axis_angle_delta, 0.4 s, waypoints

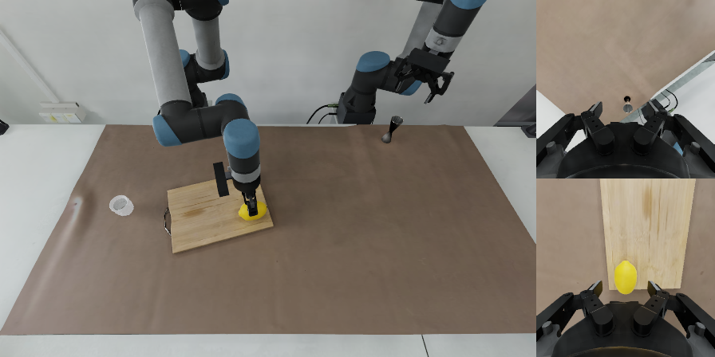R 600 -96 120, 0 0 -100, -97 -24 0, 85. L 330 413 300, -1 2 -100, -66 -75 -1, 85. Camera 981 -48 804, -56 2 -83, 1 100 1

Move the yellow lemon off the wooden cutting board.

right position: -0.2 0.9 -6.7; rotation: 0.11 0.33 -0.94 0.8
left position: 0.0 0.0 0.0
